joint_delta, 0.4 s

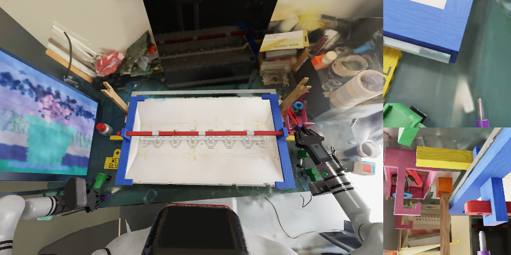R joints -32 116 -67 -102 -80 -51 280, 348 -359 189, 94 18 -27, -19 98 0, 13. L joints 27 -83 76 91 111 86 -82, 87 439 17, 5 -19 -98, -96 -26 0, 14. Camera 146 -4 750, 35 6 -94, 2 -100 -6

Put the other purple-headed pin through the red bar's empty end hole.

R494478470500499528504487 L500500500500500500500486
